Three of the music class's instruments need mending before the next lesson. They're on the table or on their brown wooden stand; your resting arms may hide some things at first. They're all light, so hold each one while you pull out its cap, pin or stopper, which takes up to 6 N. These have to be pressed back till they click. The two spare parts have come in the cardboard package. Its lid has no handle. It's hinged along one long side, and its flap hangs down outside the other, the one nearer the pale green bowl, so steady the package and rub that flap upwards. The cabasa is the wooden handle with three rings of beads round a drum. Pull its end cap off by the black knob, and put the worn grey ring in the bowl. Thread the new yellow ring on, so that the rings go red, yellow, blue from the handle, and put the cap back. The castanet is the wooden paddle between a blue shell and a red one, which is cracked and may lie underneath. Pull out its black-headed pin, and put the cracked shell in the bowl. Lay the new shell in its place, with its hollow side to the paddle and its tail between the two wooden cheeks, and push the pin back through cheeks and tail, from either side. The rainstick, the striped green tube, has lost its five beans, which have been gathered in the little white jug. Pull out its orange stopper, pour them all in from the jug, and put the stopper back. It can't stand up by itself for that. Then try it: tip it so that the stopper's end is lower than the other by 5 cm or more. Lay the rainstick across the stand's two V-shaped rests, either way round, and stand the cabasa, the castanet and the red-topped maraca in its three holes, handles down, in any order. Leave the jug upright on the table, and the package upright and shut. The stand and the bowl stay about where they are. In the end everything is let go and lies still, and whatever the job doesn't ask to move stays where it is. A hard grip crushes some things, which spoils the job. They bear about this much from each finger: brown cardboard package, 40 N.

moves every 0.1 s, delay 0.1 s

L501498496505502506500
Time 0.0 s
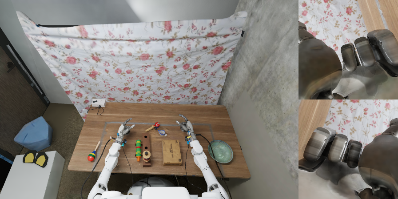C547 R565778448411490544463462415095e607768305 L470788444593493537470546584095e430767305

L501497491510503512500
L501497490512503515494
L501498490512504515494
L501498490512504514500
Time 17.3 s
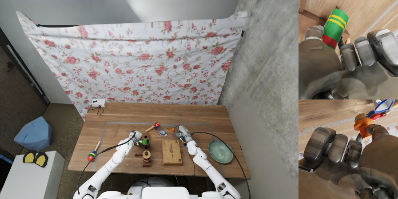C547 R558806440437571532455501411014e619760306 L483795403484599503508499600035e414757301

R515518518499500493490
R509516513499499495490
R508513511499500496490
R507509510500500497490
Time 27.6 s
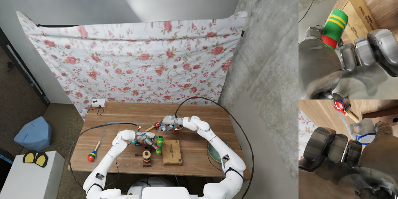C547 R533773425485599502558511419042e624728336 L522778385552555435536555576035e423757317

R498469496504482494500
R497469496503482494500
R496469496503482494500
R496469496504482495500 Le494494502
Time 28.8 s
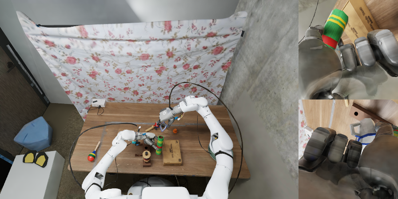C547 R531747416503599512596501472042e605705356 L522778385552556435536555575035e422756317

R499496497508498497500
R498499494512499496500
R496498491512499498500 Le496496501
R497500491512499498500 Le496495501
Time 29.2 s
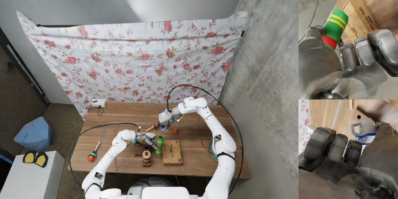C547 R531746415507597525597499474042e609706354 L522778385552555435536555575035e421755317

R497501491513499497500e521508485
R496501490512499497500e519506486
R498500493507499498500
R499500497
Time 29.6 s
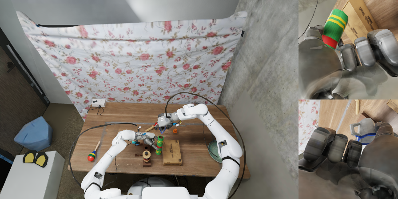C547 R530746412511591540597500475042e616710349 L521778385552556435536555576035e421755318

hold
hold
hold
R500500497507502500500
R499501494515504499500
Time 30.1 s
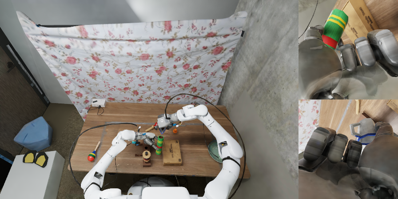C547 R530746412511590542597500474042e618711347 L522778385552556435536555575035e420754318

R498503487517503499500
R497504485517502499500
R498502487515501498500
R497501487513499497500
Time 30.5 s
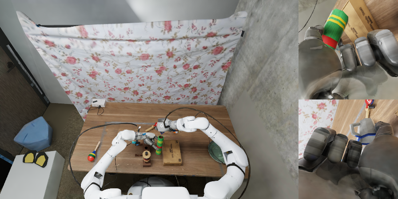C547 R530746409516577562595505470042e625717339 L522778385552556435536555576035e420754318

R497499490513499496500
R497499491513499496500
R497499491512499497500
R498500492511500497500
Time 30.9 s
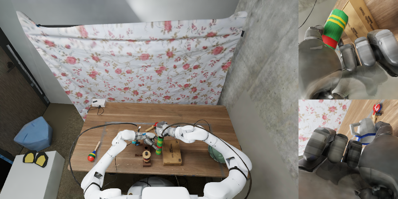C547 R529745406519563575596506471042e628720335 L522778385552556435536555576035e420754318

R497500492510500497500
R497500492509499497500
R498500493509499497500
R499500494509500498500
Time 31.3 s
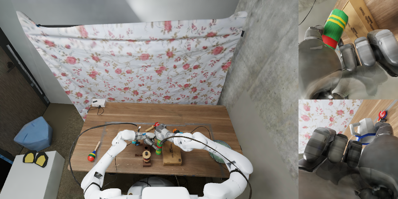C547 R528744404521550584596506473042e630723332 L522778385552556435536555576035e420754318

R498501493509500498500
R498501493509500497500
R498501492509500497500
R497502492509499497500
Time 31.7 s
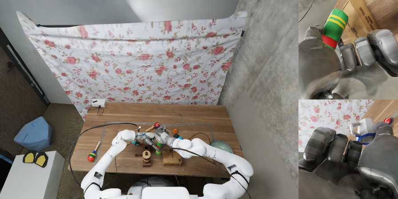C547 R528743403523537590596507473042e631726329 L522778385552556435536555576035e420754318

R497503492509499497500
R497503492509500498500
R497504491509500498500
R498504491508499497500
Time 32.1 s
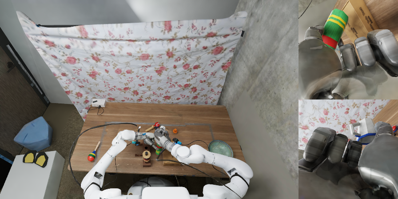C547 R528743401524522595596508474042e631729326 L522778385552556435536555576035e420754318

R498505493504499498500
R499504496e499506497
R499502498
R498500499
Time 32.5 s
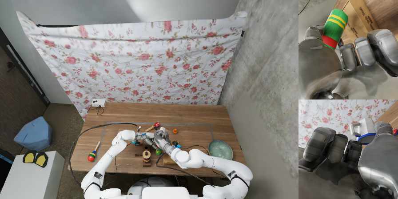C547 R528744400524516596597507475042e631732325 L522778385552556435536555576035e420754318

R499500503493500502500
R501500507486500504500
R505492514485501505500
R505491516485501505500
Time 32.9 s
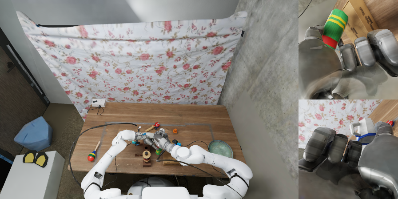C547 R527746399522532592597506475042e631730327 L522778385552556435536555576035e420754318

R504492515485501505500
R504493515485501505500
R503494514484501505500
R503495514484501505500
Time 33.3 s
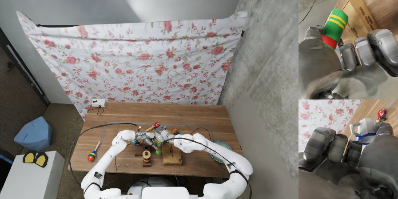C547 R528746403520555581596506473042e629724332 L522778385552556435536555576035e420754318

R503496513484501504500
R503498512484501504500
R503498512484501505500
R503499512483500505500
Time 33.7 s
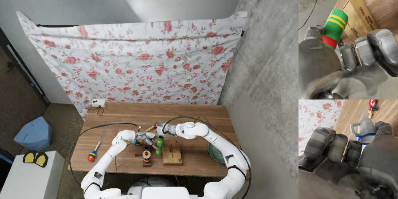C547 R529746407516574566596505471042e626719338 L522778385552556435536555576035e420754318

R501499509490500503500
R501498509491501502500
R500501506487500504500
R501500508490500503500
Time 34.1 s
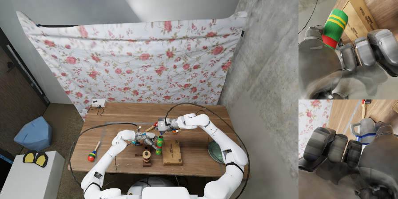C547 R530746409512585551595504470042e623716342 L522778385552556435536555576035e420754318

R502500508489500503500
R500500506486500504500
R502500508490501502500
R501500505497500500500
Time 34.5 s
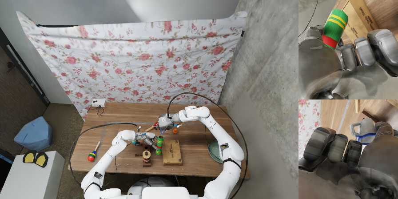C547 R531747412508593535595504469042e619713346 L522778385552556435536555576035e420754318

hold
hold
R498499500
R498499500
hold
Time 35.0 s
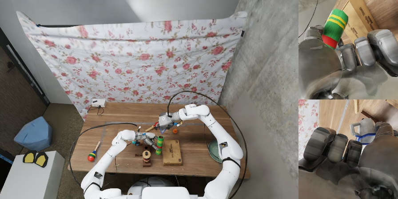C547 R531747412508594534595503469042e618712347 L522778385552556435536555576035e420754318

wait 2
R500500501498507504500
R501500503496514507500
R504506504495517508500
R505511504494517508500
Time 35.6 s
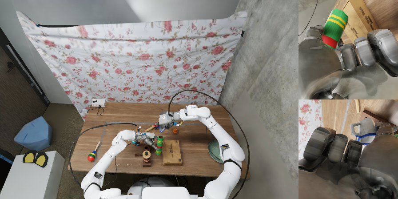C547 R530746414506595530590508457042e620714345 L522778385552556435536555576035e420754318

R506517505494517509500
R506522507494518509500
R507529510494518508500
R507533510494517508500
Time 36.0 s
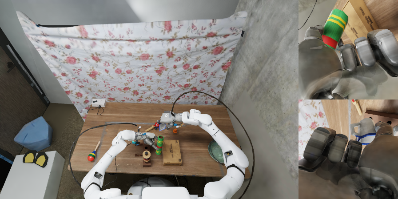C547 R532752418500597522575515436042e625720338 L522778385552556435536555576035e420754318

R507537511495516508500
R508538511495515508500
R506529506496510505500
R506529507496510505500
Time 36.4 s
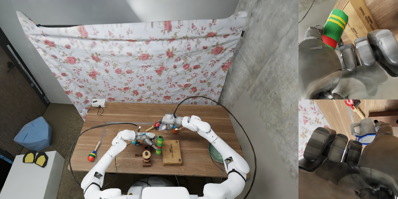C547 R534764423494598517558517420042e627728332 L522778385552556435536555576035e420754318

R505531511496512506500
R506532509495512505500
R504533508495511505500
R504534510496512506500
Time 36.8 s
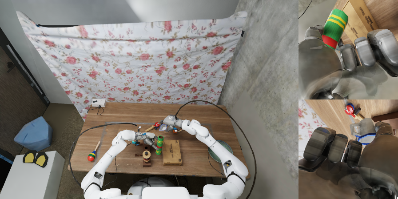C547 R536774428489598514544517412042e627733329 L522778385552556435536555576035e420754318

R505534509496511506500
R505536507496511506500
R505537510495513506500
R504534507495511505500
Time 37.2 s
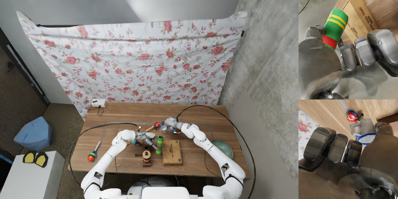C547 R538786433483598512527516405042e625740327 L522778385552556435536555576035e420754318

R503533507496511506500
R504535509496514507500
R504531506496511506500
R503530505495511506500
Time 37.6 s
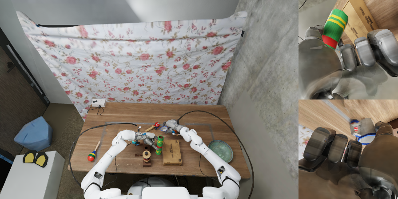C547 R540798437476597510509513401042e621747325 L522778385552556435536555576035e420754318

R504531509495515508500
R504533508494518509500
R502531504494518509500
R501527502495516508500
